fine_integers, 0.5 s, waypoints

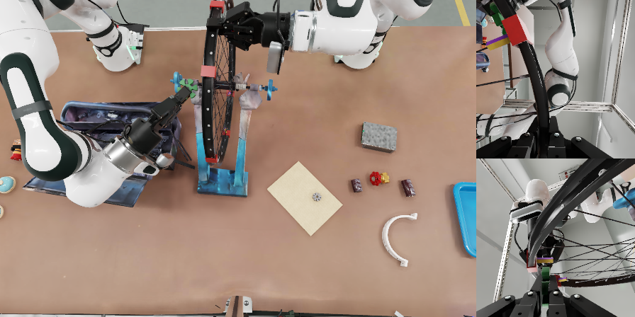R 474 -110 478, -68 70 22, -36 -6 -93, 10. L 339 -42 546, -11 -99 -1, 3 -2 100, 13. Camera 842 25 1062, -33 -2 -94, 0 100 -1
47382,-11025,47805,-13697,-3301,8992,962,33917,-4180,54593,15835,-610,-1074,1279

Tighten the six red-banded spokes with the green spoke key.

47446,-11028,47734,-13644,-3336,9069,4,33678,-3486,54544,15869,-616,-930,20
